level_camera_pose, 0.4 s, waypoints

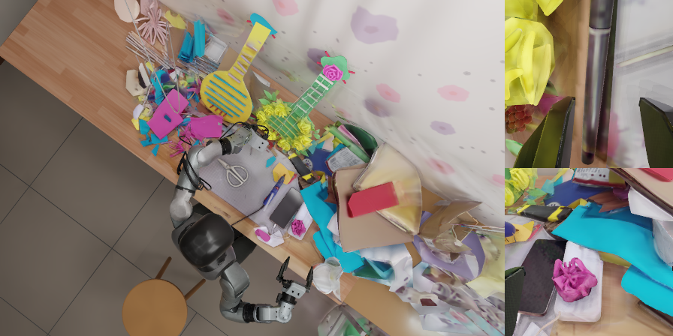R 165 1189 -249, 38 26 89, 91 6 -41, 82. L -9 1338 252, 18 95 26, -57 31 -76, 34. Camera 1373, 0 100 8, 100 0 0
R541797188538526589591506459082 L498835313518595526443531424034

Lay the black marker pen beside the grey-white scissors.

L498836314518595525441531425021
